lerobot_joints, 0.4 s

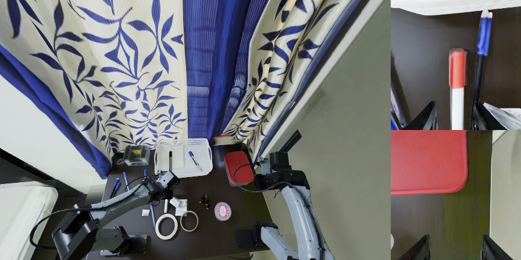R joints -8 60 58 -72 -4 -10, 204 -329 179, 30 3 -95, 4 -100 -1, 44. L joints -46 84 48 -41 -13 -43, 216 136 61, 30 0 -95, -3 -100 -1, 33. Camera -47 -14 901, 63 -2 -78, -4 -100 0
{"right_j1.pos": -8.4, "right_j2.pos": 59.9, "right_j3.pos": 58.3, "right_j4.pos": -71.5, "right_j5.pos": -3.8, "right_j6.pos": -10.1, "right_grip.pos": 45, "left_j1.pos": -46.4, "left_j2.pos": 83.9, "left_j3.pos": 47.5, "left_j4.pos": -41.3, "left_j5.pos": -12.6, "left_j6.pos": -43.4, "left_grip.pos": 33}

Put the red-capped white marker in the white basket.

{"right_j1.pos": -8.5, "right_j2.pos": 59.7, "right_j3.pos": 58.3, "right_j4.pos": -71.7, "right_j5.pos": -3.1, "right_j6.pos": -10.4, "right_grip.pos": 46, "left_j1.pos": -46.6, "left_j2.pos": 83.9, "left_j3.pos": 47.6, "left_j4.pos": -41.9, "left_j5.pos": -12.4, "left_j6.pos": -43.3, "left_grip.pos": 33}
